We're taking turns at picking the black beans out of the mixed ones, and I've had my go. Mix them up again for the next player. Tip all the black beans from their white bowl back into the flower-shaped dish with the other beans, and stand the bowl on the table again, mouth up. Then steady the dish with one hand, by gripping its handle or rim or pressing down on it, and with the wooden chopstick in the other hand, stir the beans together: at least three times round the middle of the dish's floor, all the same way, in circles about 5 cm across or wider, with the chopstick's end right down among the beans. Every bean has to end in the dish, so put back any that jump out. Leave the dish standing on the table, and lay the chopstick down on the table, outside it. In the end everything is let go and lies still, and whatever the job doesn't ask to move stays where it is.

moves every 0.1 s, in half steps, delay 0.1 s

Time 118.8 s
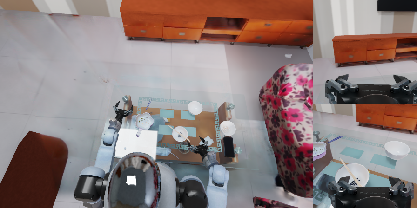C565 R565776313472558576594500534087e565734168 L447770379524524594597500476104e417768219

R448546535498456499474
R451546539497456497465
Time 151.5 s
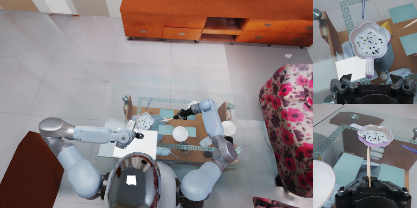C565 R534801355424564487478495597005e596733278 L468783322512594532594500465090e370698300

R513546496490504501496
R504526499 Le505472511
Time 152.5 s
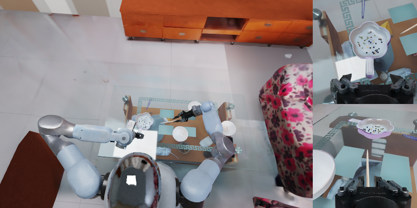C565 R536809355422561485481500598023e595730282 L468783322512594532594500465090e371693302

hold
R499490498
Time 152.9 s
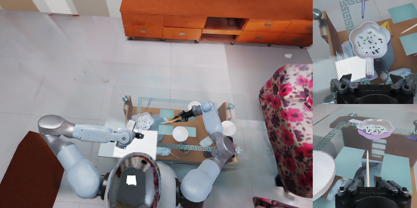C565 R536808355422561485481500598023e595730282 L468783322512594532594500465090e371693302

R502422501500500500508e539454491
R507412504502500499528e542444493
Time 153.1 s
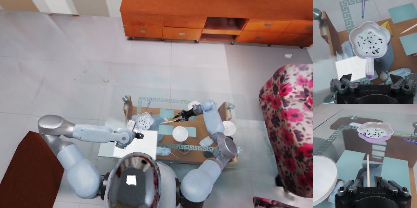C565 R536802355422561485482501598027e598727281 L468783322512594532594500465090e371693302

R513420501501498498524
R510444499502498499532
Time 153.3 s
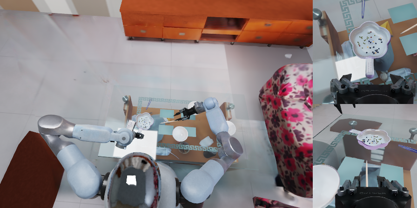C565 R538793355422561485482501598044e602722280 L468783322512594532594500465090e371693302

R509464502502498499520
R504484501500500500512e509478504
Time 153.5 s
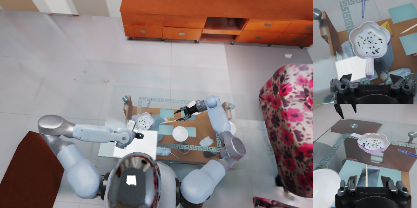C565 R539788355423562485481500598062e604720280 L468783322512594532594500465090e371693302

R501492502e507482504
R503502497
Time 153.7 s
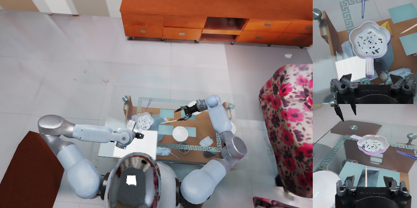C565 R539787356422561485481500598069e604718280 L468783322512594532594500465090e371693302

hold
hold
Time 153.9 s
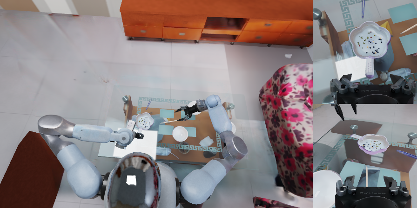C565 R539787355423561485481500598069e605717280 L468783322512594532594500465090e371693302

hold
hold
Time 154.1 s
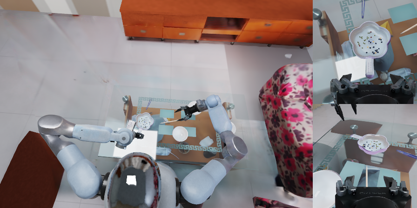C565 R539787355423562485481500598069e605717280 L468783322512594532594500465090e371693302

hold
hold
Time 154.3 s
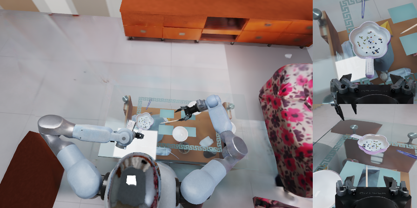C565 R539787355423562485481500598069e605717280 L468783322512594532594500465090e371693302

hold
hold
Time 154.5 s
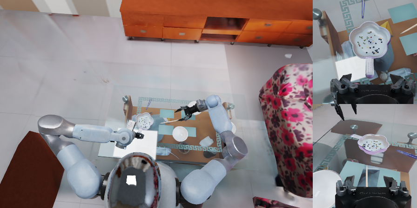C565 R539787355423562485481500598069e605717280 L468783322512594532594500465090e371693302

hold
hold
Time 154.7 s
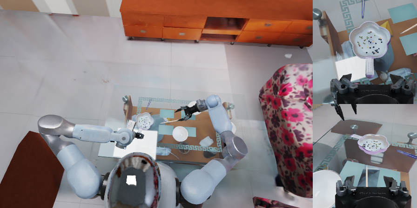C565 R539787355423562485481500598069e605717280 L468783322512594532594500465090e371693302

hold
hold
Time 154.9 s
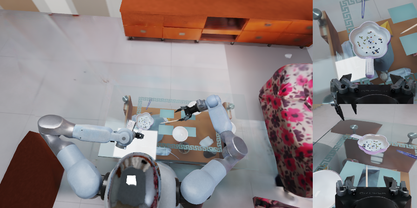C565 R539787355423562485481500598069e605717280 L468783322512594532594500465090e371693302

done
